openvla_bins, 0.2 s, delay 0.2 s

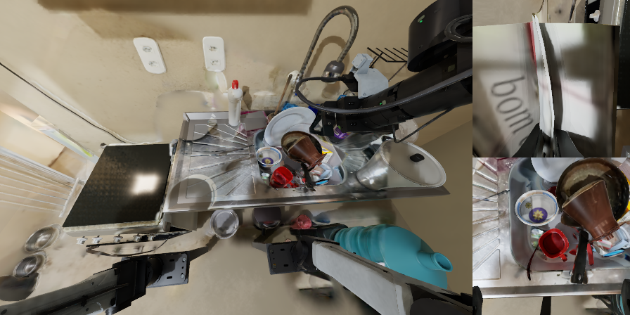R 239 -73 327, -7 7 99, 100 -4 8, 98. L -547 292 161, -10 52 85, -8 -85 51, 9. Camera 550, 3 -53 -85

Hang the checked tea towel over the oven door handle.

128 128 128 128 128 128 255 126 127 146 129 132 125 0
